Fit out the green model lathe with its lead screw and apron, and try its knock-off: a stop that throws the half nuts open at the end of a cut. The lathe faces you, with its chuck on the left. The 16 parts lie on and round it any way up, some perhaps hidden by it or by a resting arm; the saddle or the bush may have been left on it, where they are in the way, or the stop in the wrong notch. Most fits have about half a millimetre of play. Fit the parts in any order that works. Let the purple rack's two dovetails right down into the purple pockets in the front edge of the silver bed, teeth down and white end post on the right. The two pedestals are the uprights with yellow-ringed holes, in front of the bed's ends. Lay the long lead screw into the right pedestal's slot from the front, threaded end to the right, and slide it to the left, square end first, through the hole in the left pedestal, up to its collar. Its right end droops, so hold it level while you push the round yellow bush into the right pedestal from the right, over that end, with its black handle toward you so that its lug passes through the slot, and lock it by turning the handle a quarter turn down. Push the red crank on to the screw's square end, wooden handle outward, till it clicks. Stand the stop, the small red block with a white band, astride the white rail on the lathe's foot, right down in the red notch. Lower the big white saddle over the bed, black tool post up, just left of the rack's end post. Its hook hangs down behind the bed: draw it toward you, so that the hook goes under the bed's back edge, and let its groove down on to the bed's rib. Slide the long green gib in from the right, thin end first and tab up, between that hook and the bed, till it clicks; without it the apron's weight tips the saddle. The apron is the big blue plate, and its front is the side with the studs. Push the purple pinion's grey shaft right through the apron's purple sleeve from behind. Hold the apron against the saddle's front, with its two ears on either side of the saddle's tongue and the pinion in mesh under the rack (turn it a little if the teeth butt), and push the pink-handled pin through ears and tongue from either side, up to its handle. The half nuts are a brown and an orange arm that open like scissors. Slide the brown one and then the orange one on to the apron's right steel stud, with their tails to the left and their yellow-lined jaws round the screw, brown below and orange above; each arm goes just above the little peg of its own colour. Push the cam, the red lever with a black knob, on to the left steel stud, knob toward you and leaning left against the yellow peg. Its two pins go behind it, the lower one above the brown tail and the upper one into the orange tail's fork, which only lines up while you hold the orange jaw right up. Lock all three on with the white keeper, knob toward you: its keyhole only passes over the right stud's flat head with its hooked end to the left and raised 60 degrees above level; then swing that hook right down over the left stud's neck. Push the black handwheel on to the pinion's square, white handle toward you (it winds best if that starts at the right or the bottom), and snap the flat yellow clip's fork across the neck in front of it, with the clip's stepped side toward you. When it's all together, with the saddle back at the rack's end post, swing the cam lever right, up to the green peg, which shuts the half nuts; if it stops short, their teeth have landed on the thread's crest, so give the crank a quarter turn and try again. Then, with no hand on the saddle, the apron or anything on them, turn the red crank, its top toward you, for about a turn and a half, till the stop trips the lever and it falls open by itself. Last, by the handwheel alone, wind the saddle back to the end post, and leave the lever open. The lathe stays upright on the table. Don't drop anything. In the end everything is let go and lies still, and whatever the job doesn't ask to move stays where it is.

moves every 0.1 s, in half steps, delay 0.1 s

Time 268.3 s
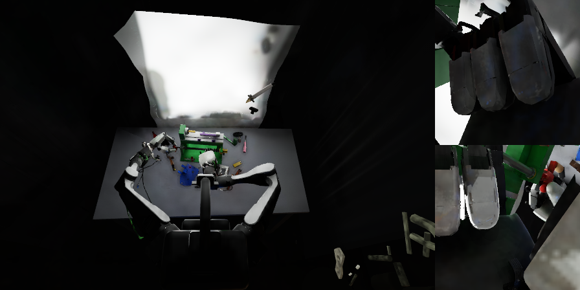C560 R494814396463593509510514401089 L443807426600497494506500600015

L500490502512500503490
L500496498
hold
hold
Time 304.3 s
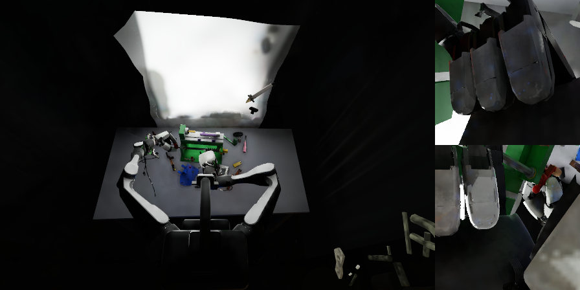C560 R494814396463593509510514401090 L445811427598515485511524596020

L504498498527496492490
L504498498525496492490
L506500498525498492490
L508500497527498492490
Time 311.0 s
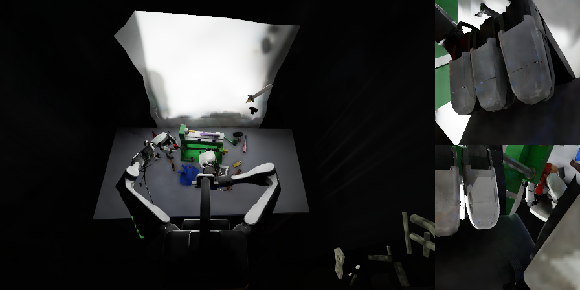C560 R494814396463593509510514401090 L445811427599508492508502600020

L483494507465500509490
L485496507467500507490
L485496507469498506490
L483498507471498508490
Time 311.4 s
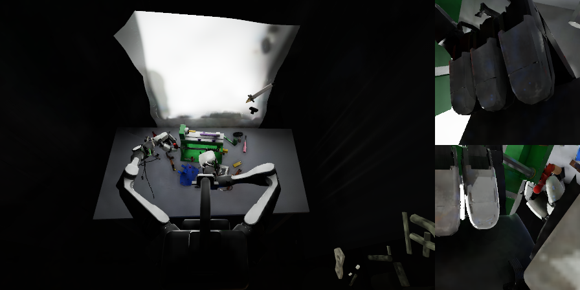C560 R494814396463593509510514401090 L445811427599508489509528596020

L488498505490500505490
L492498505506500504490
L492498501506496500490
L492496501506496498490
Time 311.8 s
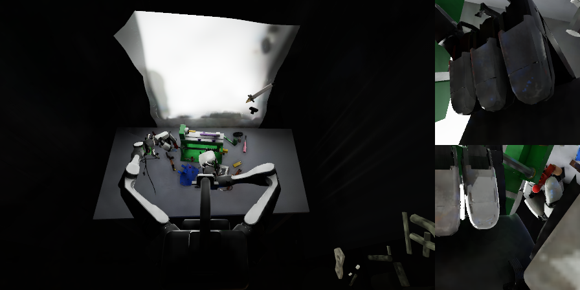C560 R494814396463593509510514401090 L445811427599510487509531595020

L494496502500496498490
L496496504496496500490
L496496504492498501490
L498496504490498501490
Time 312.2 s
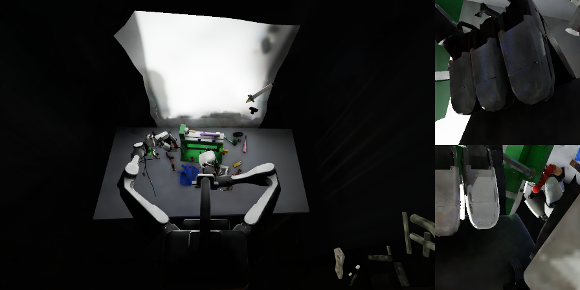C560 R494814396463593509510514401090 L445811427599510488508533594020

L500496504490500499490
L500498504490498499490
L500498504494498500490
L502498504496498500490
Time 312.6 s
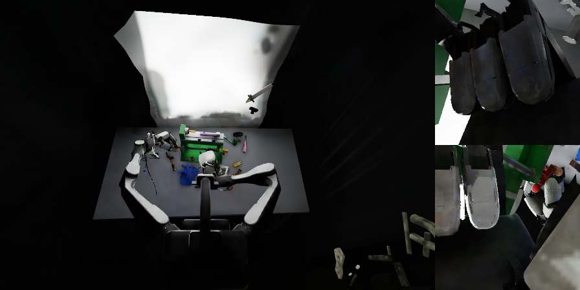C560 R494814396463593509510514401090 L445811427599510487508539592020

L502498504500498498490
L502498504506498498490
L504498502508496497490
L504498502506496494490
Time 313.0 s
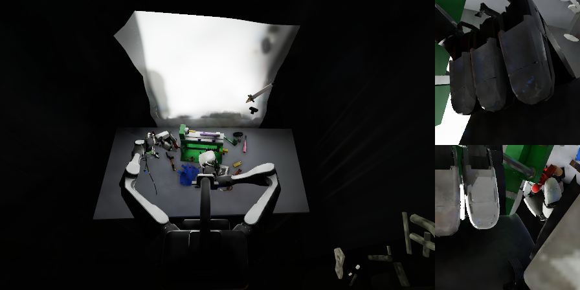C560 R494814396463593509510514401090 L445811427598512486509536593020

L504498502502496496490
L504498502
L504498502
L504498502
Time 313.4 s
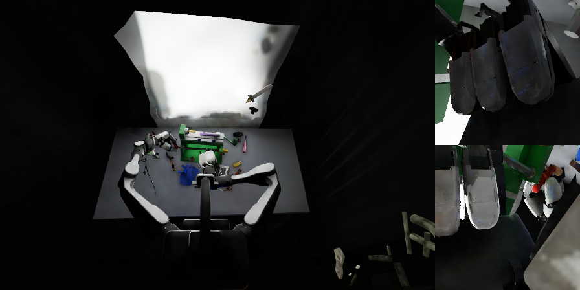C560 R494814396463593509510514401090 L445811427599511487508535593020

L504498502
L504498502
L504498502
L504498502
L504498502
hold
L504498502
L504498502
L504498502
L504498500504498498490
L504498500508500501490
L506498500506500498490
L506498500506498496490
